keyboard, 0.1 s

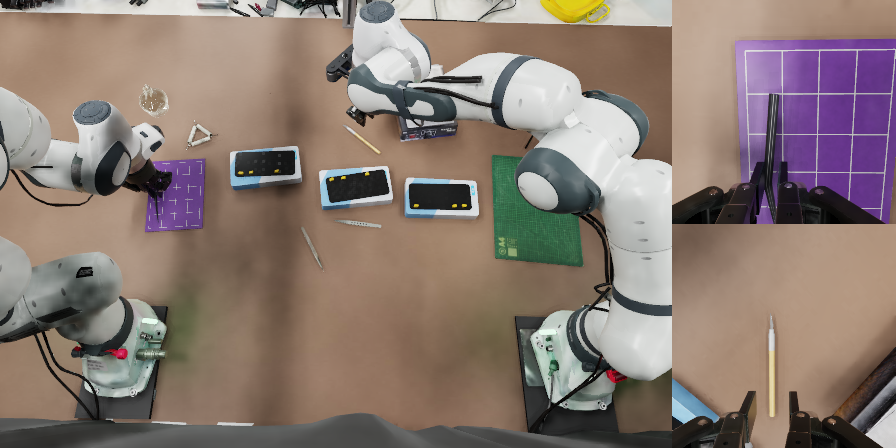R 81 1013 700, 1 100 0, 68 0 73, 30. L -473 1081 513, -2 100 -1, 100 2 7, 15. Camera 1118, 0 93 36, 100 0 0

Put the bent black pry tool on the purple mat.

L> f2 x15
